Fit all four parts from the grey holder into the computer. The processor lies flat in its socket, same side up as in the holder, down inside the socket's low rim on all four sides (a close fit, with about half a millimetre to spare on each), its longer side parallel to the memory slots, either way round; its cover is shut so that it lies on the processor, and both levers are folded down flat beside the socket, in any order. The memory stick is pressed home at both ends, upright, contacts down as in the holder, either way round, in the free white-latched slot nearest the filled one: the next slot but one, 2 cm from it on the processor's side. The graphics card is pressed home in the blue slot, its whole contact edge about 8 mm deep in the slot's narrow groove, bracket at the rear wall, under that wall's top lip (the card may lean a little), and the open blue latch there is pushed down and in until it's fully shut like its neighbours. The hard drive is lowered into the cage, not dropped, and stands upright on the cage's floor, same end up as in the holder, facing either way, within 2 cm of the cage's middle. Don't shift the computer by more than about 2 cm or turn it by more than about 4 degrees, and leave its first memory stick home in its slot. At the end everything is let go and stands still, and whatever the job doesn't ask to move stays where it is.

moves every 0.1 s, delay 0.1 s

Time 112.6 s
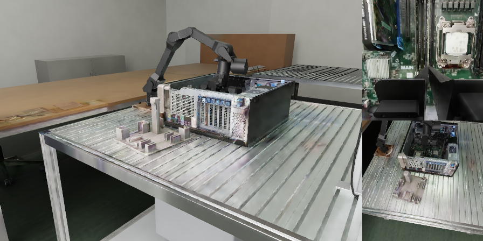C517 R542577546486598484423499564000

hold
R501503501
R501504502
R500503501
R499503501
R500502501
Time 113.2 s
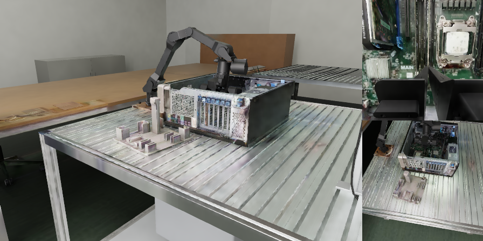C517 R542577546486598484423500564000

R500502501
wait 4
R500502501501500500514
R500502501501500500510
R500502501501500500508
R501499501500499499495
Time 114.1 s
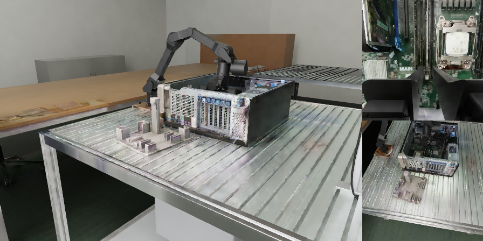C517 R542578546485598484424499565010

hold
hold
hold
hold
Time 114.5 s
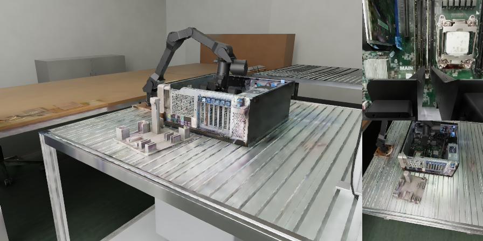C517 R542578546486598484424500565009

R501493501
R502487502
R503474505499500499540
R503465507498500499540
R503450510497499496537
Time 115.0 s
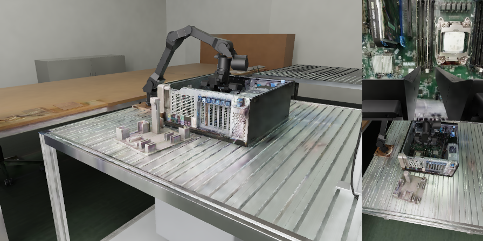C517 R543571547487598483423501564034

R502441512496498495515
R502444512496498495500
R501451510497498496500
R501467507498499497500
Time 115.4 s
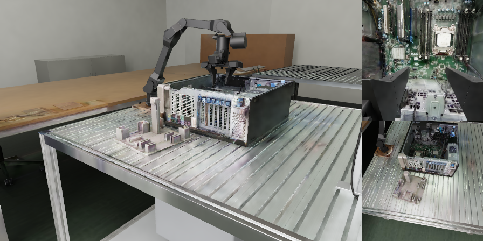C517 R545550552493597478422508562060

R501478504
R500491501
R500497500
hold
